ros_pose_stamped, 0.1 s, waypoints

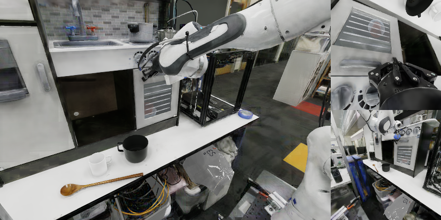R 720 118 296, 73 16 -66, -21 98 0, 0. Camera 100 539 540, 65 -59 -49, -66 -75 4
pose: {position: {x: 0.7195, y: 0.1182, z: 0.2956}, orientation: {x: -0.095, y: 0.907, z: 0.045, w: 0.408}}
gripper: {position: 0.0000}

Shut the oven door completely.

pose: {position: {x: 0.7324, y: 0.1162, z: 0.2964}, orientation: {x: -0.098, y: 0.904, z: 0.041, w: 0.414}}
